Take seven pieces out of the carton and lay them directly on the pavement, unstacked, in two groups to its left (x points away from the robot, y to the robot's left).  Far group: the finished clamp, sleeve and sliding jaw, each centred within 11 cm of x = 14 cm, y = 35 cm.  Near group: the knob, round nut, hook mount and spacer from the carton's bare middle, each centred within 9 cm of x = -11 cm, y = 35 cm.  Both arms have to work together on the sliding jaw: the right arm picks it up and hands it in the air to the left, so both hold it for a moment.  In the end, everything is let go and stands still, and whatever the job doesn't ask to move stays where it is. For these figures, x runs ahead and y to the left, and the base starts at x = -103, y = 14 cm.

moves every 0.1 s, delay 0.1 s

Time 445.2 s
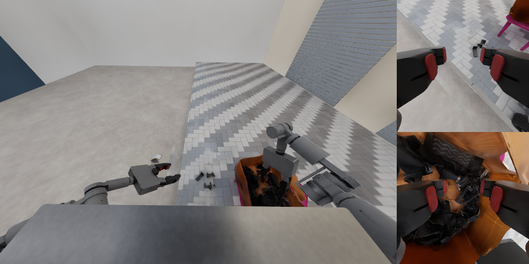C544 R634706319513594467540465415106e632605288 L457704345557566549566500425106e349623238 E500543

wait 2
R499501500
R498501499
R498500498
R497500497
R497501497
R497500496
R497500496
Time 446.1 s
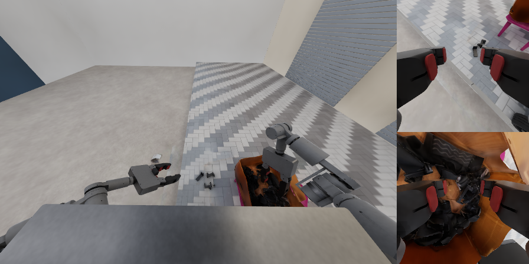C544 R634706318514594468538465415106e632606287 L457704345557566549566500425106e349623238 E500543

R496500495
R497500495
R497500495
R498501497
hold
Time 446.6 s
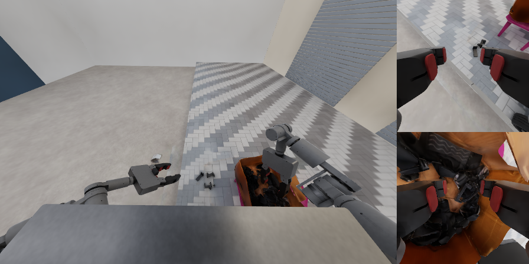C544 R633706317515594468538465414106e632607286 L457704345557566549566500425106e349623238 E500543

hold
hold
R499500498
R498500497499498501500
R498500496
R497500495500497500500
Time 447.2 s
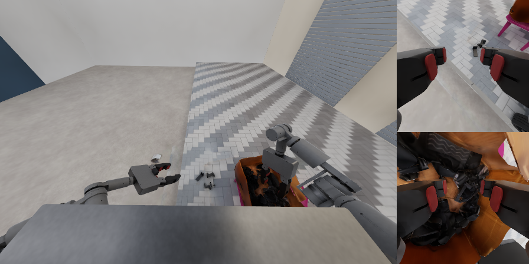C544 R633706316515594468538465415106e633607285 L457704345557566549566500425106e349623238 E500543

R497500494500496500500
R497501494499496500500
R497500495500496500500
R497500495500496500500
R496501494499497501500
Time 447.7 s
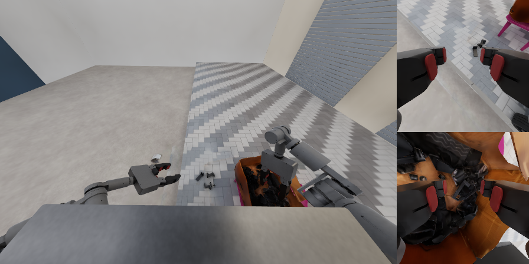C544 R631706314517594469544465417106e633609283 L457704345557566549566500425106e349623238 E500543

R495500495500497501500
R496500496
R497500496
R498499498
hold
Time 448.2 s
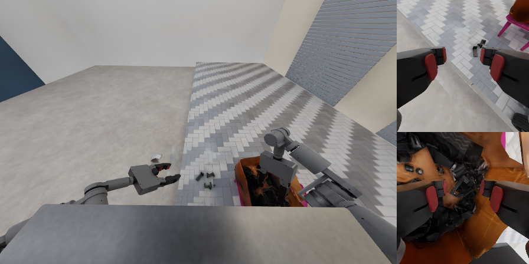C544 R629707311517594469547465419106e633611282 L457704345557566549566500425106e349623238 E500543

R500497500
R500495500
R500493500
R499491500
R497488504504506501500
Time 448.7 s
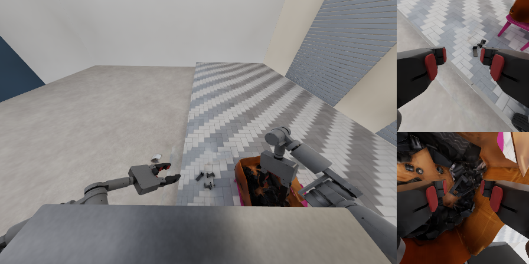C544 R629704311517593469547464419106e634610281 L457704345557566549566500425106e349623238 E500543

R496485508509513502500
R495487514512519503500
R496490519514522504500
R496494523515523504500
R497498524514523504500
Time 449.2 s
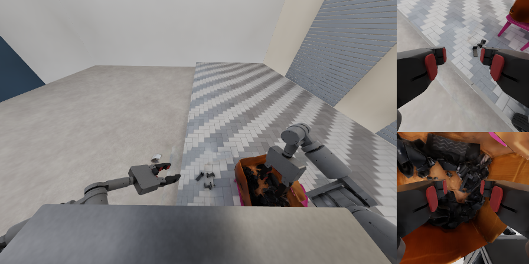C544 R626698318505599484522483404106e640612275 L457704345557566549566500425106e349623238 E500543

R497499520511518503500
R498499515509514503500e501512484
R499500507505507502500e498509491
hold
hold
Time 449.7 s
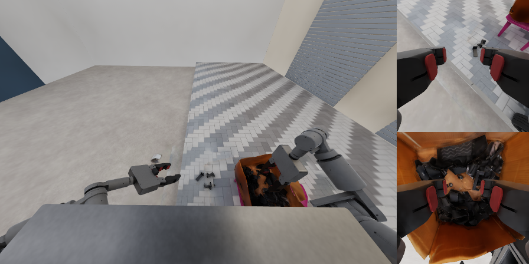C544 R626697326499600499497499400106e643617267 L457704345557566549566500425106e349623238 E500543

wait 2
R503501495494494500500
R507501489488489501500
R508500486485486502500
R508501485484484502500
R509501485484484502500
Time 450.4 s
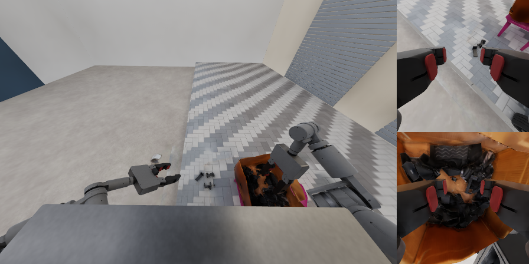C544 R629698321499598482514483402106e641611276 L457704345557566549566500425106e349623238 E500543

R509502486484484502500
R509507490489489501500
R509512495495495500500
R507512498
R505510500
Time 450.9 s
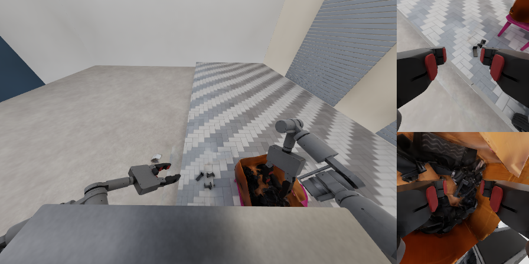C544 R633702315502593463533465412106e634603288 L457704345557566549566500425106e349623238 E500543

R502506500
hold
hold
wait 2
R501500500500502500500
R502500500500504500500
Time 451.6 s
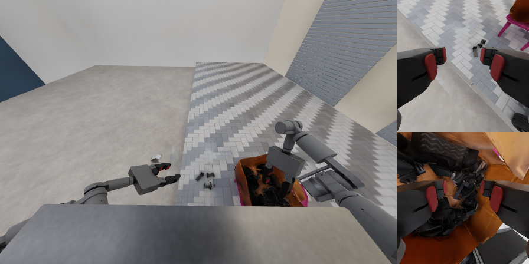C544 R633704315501593463533465413106e634603288 L457704345557566549566500425106e349623238 E500543

R503501499
R504502499
R503503500
R502504500
R501504500
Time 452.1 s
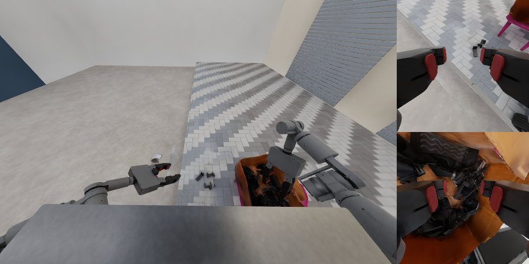C544 R633705315499593463532465412106e634603288 L457704345557566549566500425106e349623238 E500543

R501504500
R502503500
R502502500
R501502500
R499501499
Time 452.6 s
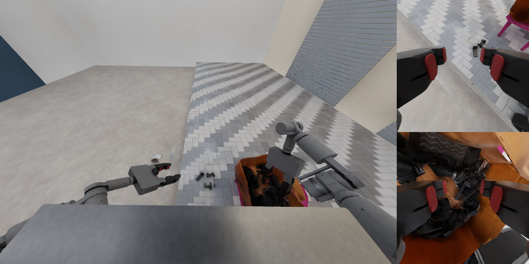C544 R633706315499593463532465412106e634604288 L457704345557566549566500425106e349623238 E500543

R498501498
R497501497
R496500497
R496500496
R496501496
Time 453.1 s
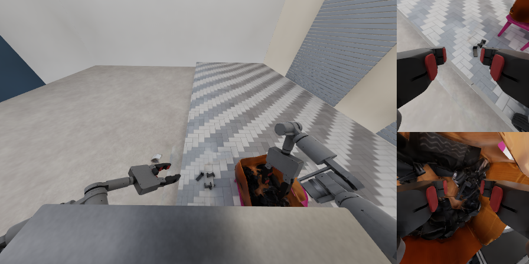C544 R633706315501593464530466411106e634605287 L457704345557566549566500425106e349623238 E500543

R496501495e495506498
R496500495e495506498
R496500495
R497500496
R498500497
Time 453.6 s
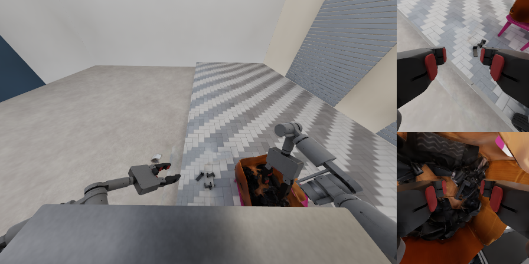C544 R632706314501594465528466410106e633607285 L457704345557566549566500425106e349623238 E500543

R498501497
R499501498
R499500498
R498500498
R499501498
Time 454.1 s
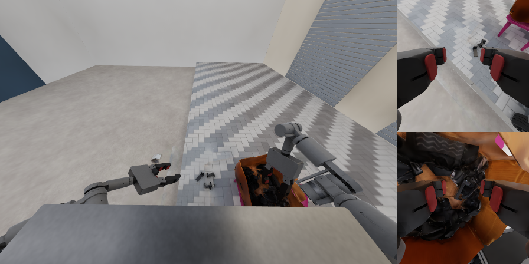C544 R632706314501593465528466410106e633607285 L457704345557566549566500425106e349623238 E500543

R499501498
R498500498
R499500498
R499501498
R498501498
R498500498
R498500497
R497500497
R495500496
R494500496
R494501495
R494501496
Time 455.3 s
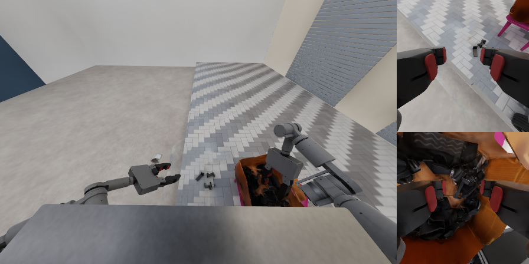C544 R631706313502593464527465410106e633608285 L457704345557566549566500425106e349623238 E500543

R493500496
R493500495
R493501495
R494501496
R495500497
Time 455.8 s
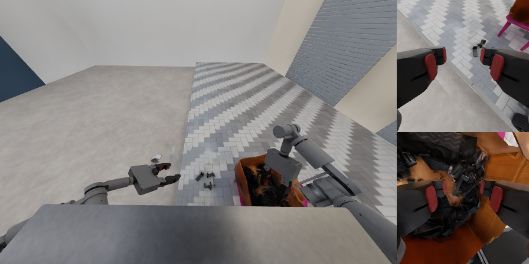C544 R629706312502593464527465410106e633609284 L457704345557566549566500425106e349623238 E500543

R496500497
R497501498
R498501499
R498500499
R498500498
R498501499
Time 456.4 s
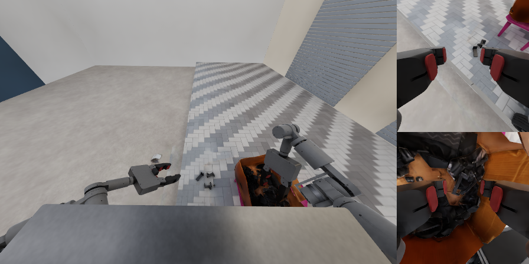C544 R628706311502593464528465411106e633610284 L457704345557566549566500425106e349623238 E500543

R499500499
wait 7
R499500500
R499499500
R499496500
R499494500
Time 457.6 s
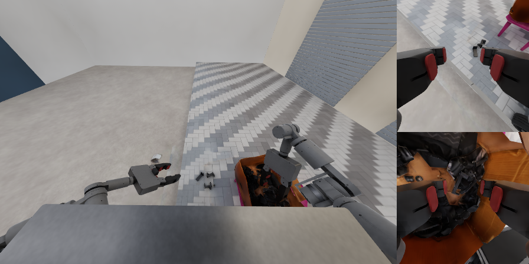C544 R627706311501593464528465411106e633610284 L457704345557566549566500425106e349623238 E500543

R499492500
R499490500
R498488504505506499500
R497487509510512498500
R499490514512516498500
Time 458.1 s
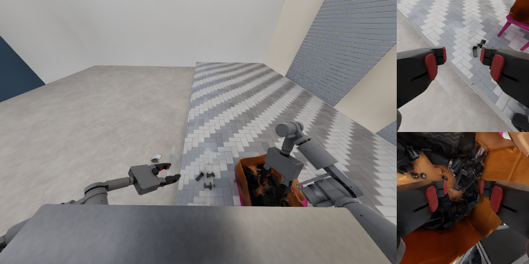C544 R625701312500595468524469408106e634611282 L457704345557566549566500425106e349623238 E500543

R499494519514518497500
R499498522515519497500
R499500522515518497500
R500500518513515498500
R500501514510512498500
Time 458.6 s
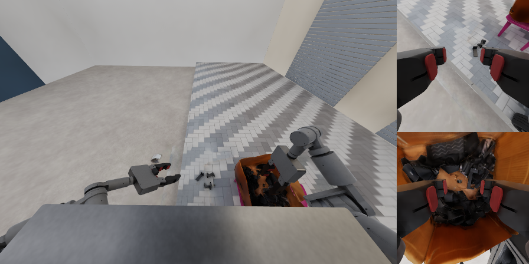C544 R624699322498600493492493401106e639618271 L457704345557566549566500425106e349623238 E500543

R500501507505506499500
hold
hold
hold
R500501500499500500460
R499501500499501500460
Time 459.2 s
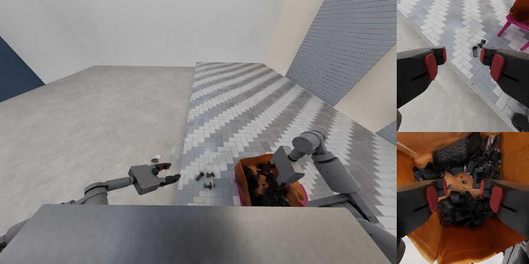C544 R625699325500600500483500401079e639620267 L457704345557566549566500425106e349623238 E500543

R499502500499502500487
R499503500499502500476
R499504500498502500500
R499504501498502501518
R499506501
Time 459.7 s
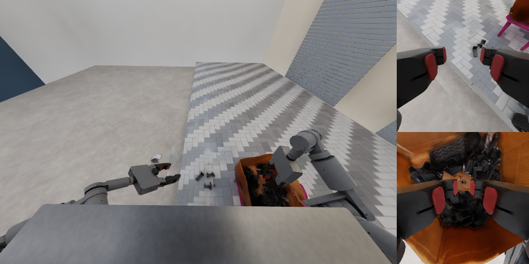C544 R625700325500600497481497402048e638620268 L457704345557566549566500425106e349623238 E500543

R499508500500500500506
R500509500500499500513
R500511499
R500511499500500500517
R500511500
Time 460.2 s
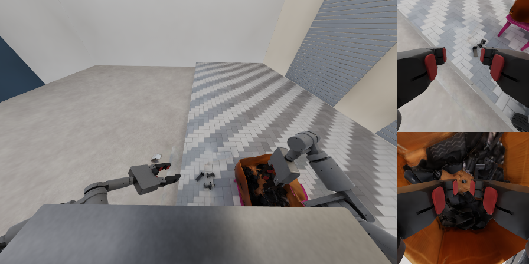C544 R624705325498600497480497402044e638621267 L457704345557566549566500425106e349623238 E500543

R500512500
R500512500500500500512
R500511500
R500510500500500500514
R500509500
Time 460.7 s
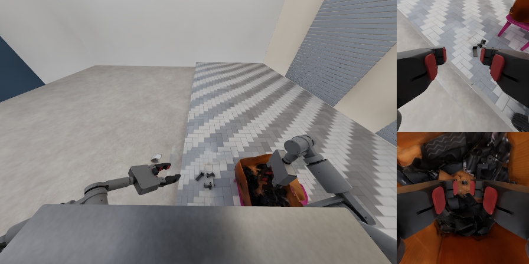C544 R624711325499600497480497402046e637622265 L457704345557566549566500425106e349623238 E500543

R500508500
R500506500500500500517
R500505499
R500504500500500500509
R500503500
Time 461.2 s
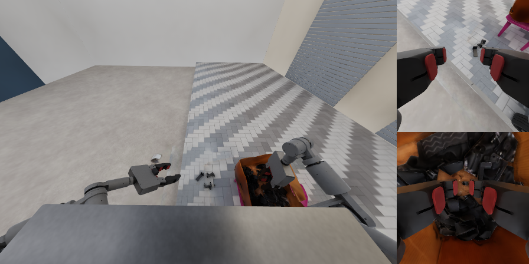C544 R624714326499600497480497402044e637623264 L457704345557566549566500425106e349623238 E500543

hold
R500500499500500500513
R500500499
R501500500500500500505
hold
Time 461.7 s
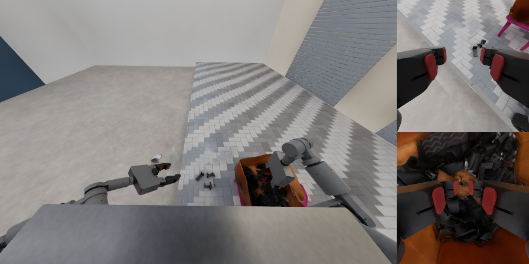C544 R625714326499600498480498402044e637623264 L457704345557566549566500425106e349623238 E500543

hold
R500500499500500500511
hold
hold
R500501500500500500511
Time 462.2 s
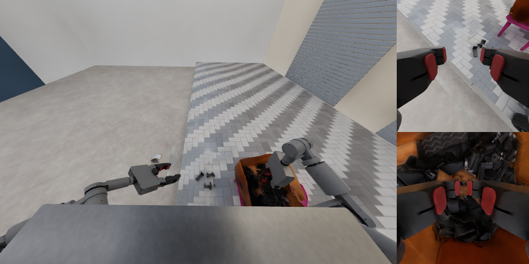C544 R624714326499600498480498402040e637623264 L457704345557566549566500425106e349623238 E500543

hold
hold
R500500499500500500509
hold
R500500500500500500506
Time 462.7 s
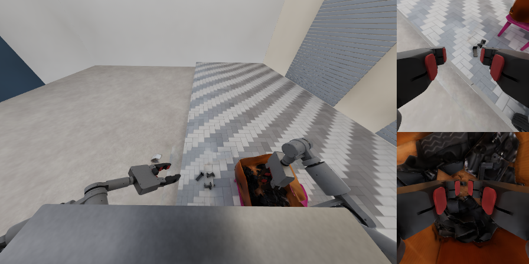C544 R624715326499600498480498402040e637623264 L457704345557566549566500425106e349623238 E500543

hold
hold
R500500500500500500509
hold
hold
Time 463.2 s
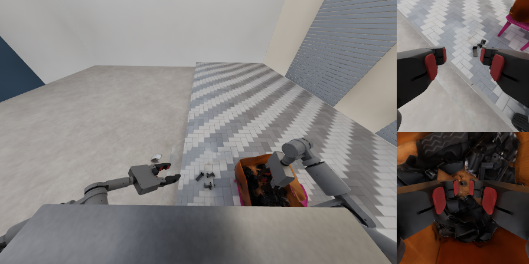C544 R624715326499600498480498402043e637623264 L457704345557566549566500425106e349623238 E500543

R500500500500500500512
hold
hold
R500500500500500500506
hold
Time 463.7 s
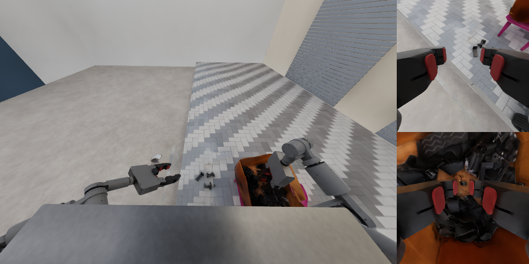C544 R624715326499600498480498402046e637623264 L457704345557566549566500425106e349623238 E500543

R500500500500500500507
hold
hold
R500500500500500500508
hold
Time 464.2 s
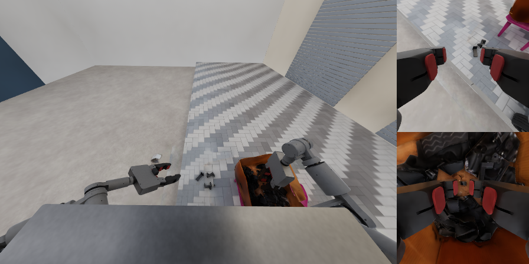C544 R624715326499600498480498402045e637623264 L457704345557566549566500425106e349623238 E500543

hold
R500500500500500500510
hold
hold
R500500500500500500513
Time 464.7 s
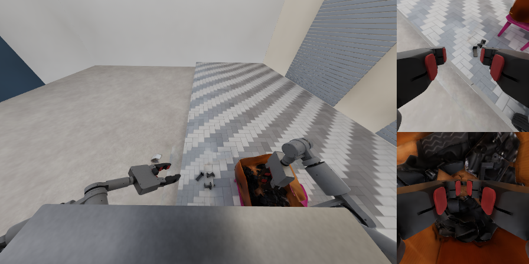C544 R624715326499600498480498402038e637623264 L457704345557566549566500425106e349623238 E500543

hold
hold
R500500500500500500511
hold
R499500500500500500505
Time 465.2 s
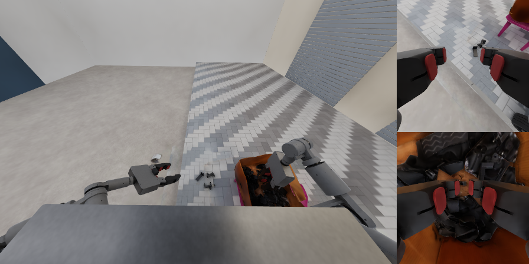C544 R624715326499600498480498402038e637623264 L457704345557566549566500425106e349623238 E500543

R500500499500500500509
hold
R500500500500500500509
hold
hold
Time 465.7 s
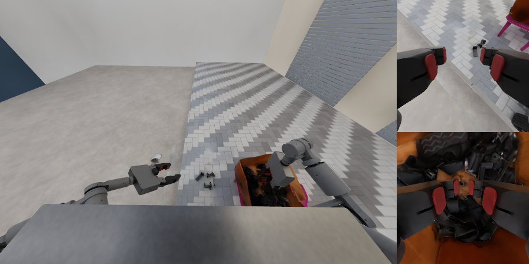C544 R624715326499600498480498402038e637623263 L457704345557566549566500425106e349623238 E500543

R500500500500500500511
hold
hold
R500500500500500500509
hold
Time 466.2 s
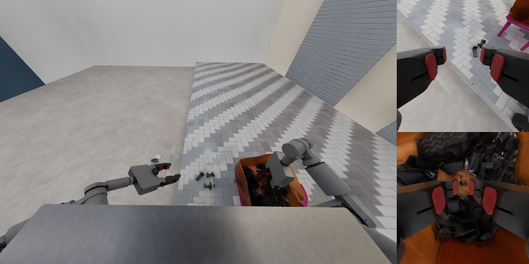C544 R624715326499600498480498402041e637623263 L457704345557566549566500425106e349623238 E500543

R500500500500500500505
R500500500500500500505
hold
R500500500500500500509
hold
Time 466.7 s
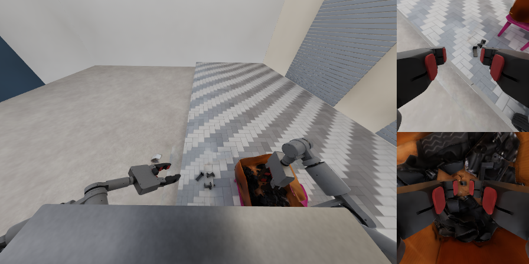C544 R624715326499600498480498402045e637623263 L457704345557566549566500425106e349623238 E500543

hold
R500500500500500500511
hold
hold
R500500500500500500514
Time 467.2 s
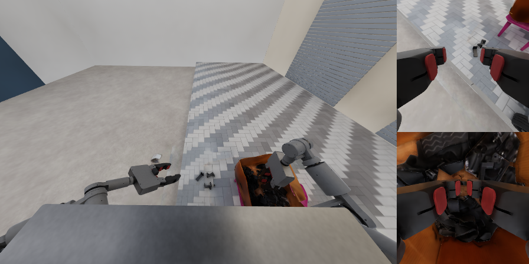C544 R624714326499600498480498402038e637623263 L457704345557566549566500425106e349623238 E500543

hold
R500500500500500500505
R500500500499500500508
hold
R500500500500500500506
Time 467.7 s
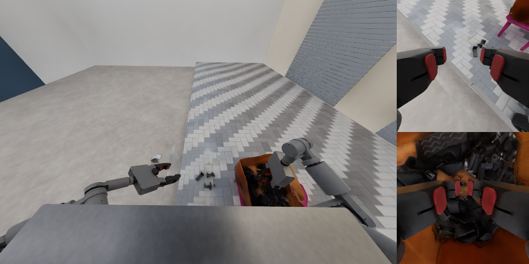C544 R625715326499600497480497402040e637623264 L457704345557566549566500425106e349623238 E500543

hold
hold
R500500500500500500512
hold
hold
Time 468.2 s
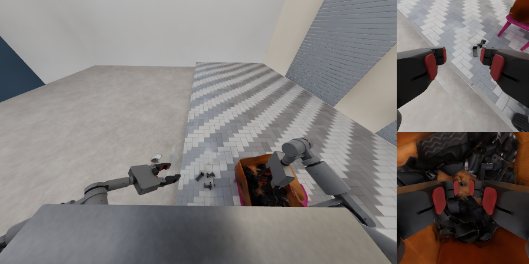C544 R625715326499600497480497402044e637623264 L457704345557566549566500425106e349623238 E500543

R500500500500500500512
hold
hold
R500500500500500500510
hold
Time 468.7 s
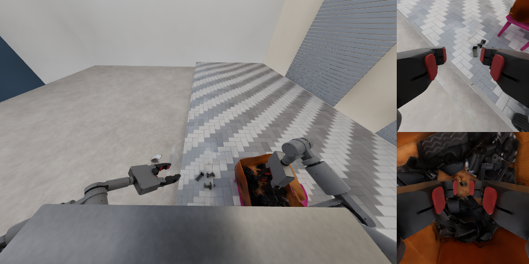C544 R625714326499600498480497402041e637623264 L457704345557566549566500425106e349623238 E500543

R500500500500500500505
R500500500500500500508
hold
R500500500500500500508
hold
